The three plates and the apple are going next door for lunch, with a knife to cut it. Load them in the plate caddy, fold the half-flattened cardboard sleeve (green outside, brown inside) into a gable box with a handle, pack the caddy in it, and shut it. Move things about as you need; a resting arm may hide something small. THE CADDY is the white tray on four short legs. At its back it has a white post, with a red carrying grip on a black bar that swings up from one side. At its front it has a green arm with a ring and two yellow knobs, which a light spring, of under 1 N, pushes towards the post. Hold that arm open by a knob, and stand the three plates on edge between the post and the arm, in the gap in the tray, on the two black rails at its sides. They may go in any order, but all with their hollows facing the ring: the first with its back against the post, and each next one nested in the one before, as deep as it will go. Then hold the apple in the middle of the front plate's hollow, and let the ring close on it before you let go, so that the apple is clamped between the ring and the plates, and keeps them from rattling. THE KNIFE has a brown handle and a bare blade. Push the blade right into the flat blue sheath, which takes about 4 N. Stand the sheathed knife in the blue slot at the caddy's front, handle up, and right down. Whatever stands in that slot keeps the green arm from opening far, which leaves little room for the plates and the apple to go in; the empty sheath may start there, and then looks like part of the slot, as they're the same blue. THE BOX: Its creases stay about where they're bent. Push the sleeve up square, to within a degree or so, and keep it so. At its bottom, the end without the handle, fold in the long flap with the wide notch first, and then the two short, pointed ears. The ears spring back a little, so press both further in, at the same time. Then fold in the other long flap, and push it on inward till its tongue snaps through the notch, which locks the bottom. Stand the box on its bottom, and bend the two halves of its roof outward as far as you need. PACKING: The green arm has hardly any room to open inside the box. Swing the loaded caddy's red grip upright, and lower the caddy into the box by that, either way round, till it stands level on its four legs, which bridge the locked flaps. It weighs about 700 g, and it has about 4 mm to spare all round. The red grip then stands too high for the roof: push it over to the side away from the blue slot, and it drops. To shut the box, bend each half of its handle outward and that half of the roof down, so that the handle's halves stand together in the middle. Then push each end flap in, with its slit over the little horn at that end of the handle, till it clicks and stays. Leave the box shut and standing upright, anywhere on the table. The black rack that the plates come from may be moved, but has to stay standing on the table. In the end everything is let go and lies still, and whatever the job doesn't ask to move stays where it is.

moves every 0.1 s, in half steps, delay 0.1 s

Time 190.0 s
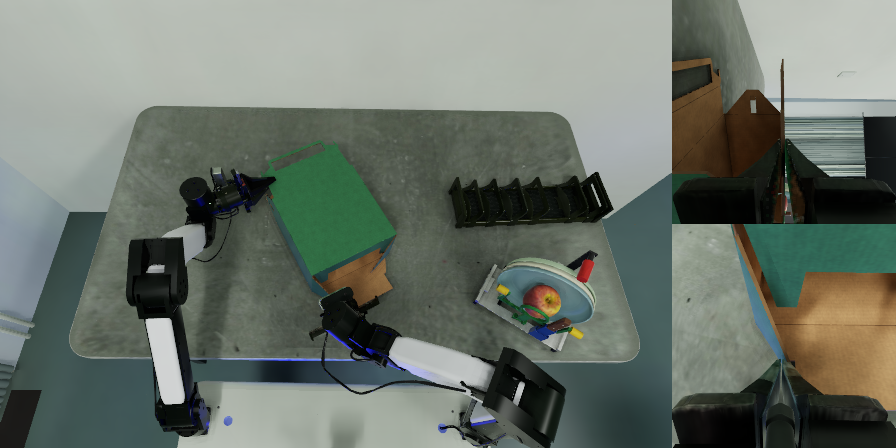C564 R504730315471575560589499545000 L466711384590498543498400498003

R500490581509502500500
R516486535509502500500
R539482489508502503500
R537482481507502501500
R539482489510502502540
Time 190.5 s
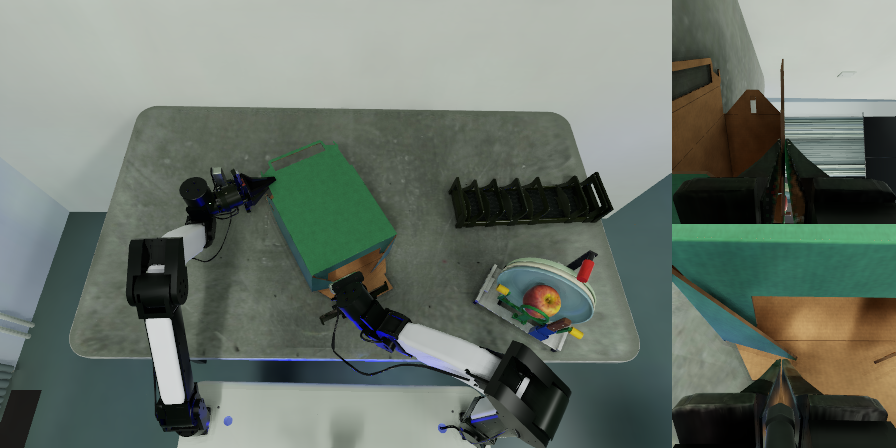C564 R510730321471574560589499545000 L466711384590498543498400498003

R547484491511502503540
R549484495513504502540
R527484504511504503540
R523484509511504503540
R525486509511502503528
